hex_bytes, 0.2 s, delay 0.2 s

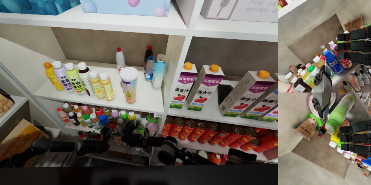R 16 797 387, 36 11 93, 93 2 -36, 73, tips -112 -55 137, -129 -136 139, -105 -157 137, -80 -176 129. L -282 764 344, -26 8 96, 97 0 26, 54, tips -110 61 134, -116 122 135, -92 142 135, -67 159 128. Base. Camera 951, 0 74 68, 100 0 0

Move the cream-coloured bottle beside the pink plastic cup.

76480D7F68017F77F45C580080080080080080080080080080080080080080080080080080089E800800800800800800800800800800800800800800800
